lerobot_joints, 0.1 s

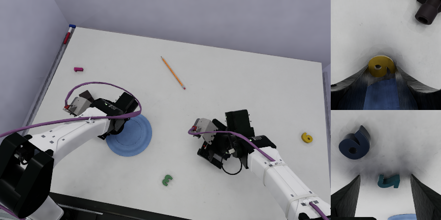R joints 21 104 61 -29 -22 -49, 325 -144 18, 15 44 -89, -96 29 -2, 83. L joints -21 110 67 -53 -44 -99, 327 281 22, 18 67 -72, 97 -25 1, 37. Camera 145 1 779, 36 7 -93, 19 -98 0
{"right_j1.pos": 20.7, "right_j2.pos": 104.1, "right_j3.pos": 61.5, "right_j4.pos": -28.7, "right_j5.pos": -21.8, "right_j6.pos": -49.0, "right_grip.pos": 89, "left_j1.pos": -21.3, "left_j2.pos": 109.7, "left_j3.pos": 67.4, "left_j4.pos": -53.5, "left_j5.pos": -44.1, "left_j6.pos": -98.6, "left_grip.pos": 40}

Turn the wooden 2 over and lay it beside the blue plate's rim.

{"right_j1.pos": 20.8, "right_j2.pos": 103.6, "right_j3.pos": 60.7, "right_j4.pos": -27.6, "right_j5.pos": -23.5, "right_j6.pos": -47.7, "right_grip.pos": 89, "left_j1.pos": -21.3, "left_j2.pos": 109.9, "left_j3.pos": 67.6, "left_j4.pos": -55.1, "left_j5.pos": -44.7, "left_j6.pos": -99.5, "left_grip.pos": 0}
